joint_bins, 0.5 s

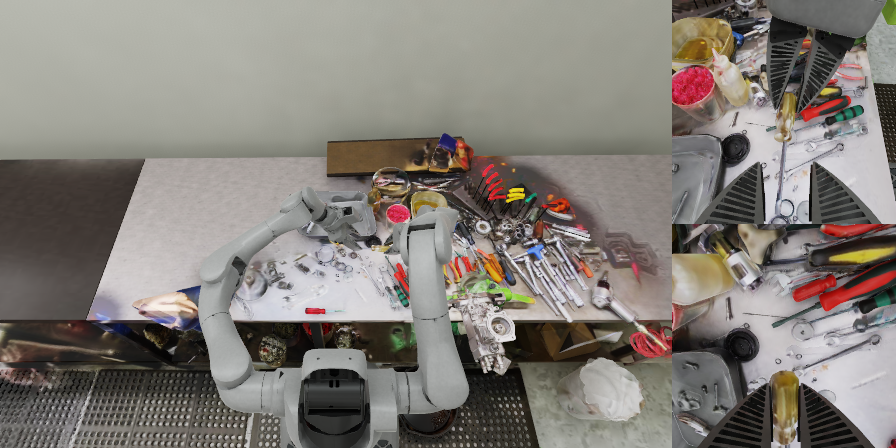R joints 81 11 156 -99 -68 -40 -32, 560 -188 170, 20 32 -93, -98 5 -19, 25. L joints -27 29 70 -90 -29 57 -60, 556 -74 226, 4 -53 -85, -100 -8 0, 44. Camera -126 -15 1429, 53 2 -84, 1 -100 -2

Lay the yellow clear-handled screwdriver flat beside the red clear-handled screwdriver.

129 124 139 133 118 133 129 0 128 125 133 132 123 125 134 97
